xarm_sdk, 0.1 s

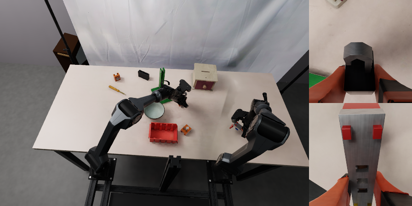R 193 -464 83, -15 -17 -97, 77 -64 0, 28. L 401 -123 83, 37 -47 -80, -80 -61 -1, 31. Camera -193 48 943, 54 0 -84, 2 -100 2
right.set_servo_cartesian([193.2, -464.3, 83.2, -179.7, 13.2, 50.6])
right.set_gripper_position(238)
left.set_servo_cartesian([401.4, -122.8, 83.4, -179.2, -36.8, -53.2])
left.set_gripper_position(264)

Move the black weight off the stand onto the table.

right.set_servo_cartesian([193.1, -464.4, 83.1, -179.7, 13.3, 50.6])
right.set_gripper_position(0)
left.set_servo_cartesian([406.2, -162.6, 102.4, -177.3, -43.0, -54.2])
left.set_gripper_position(0)
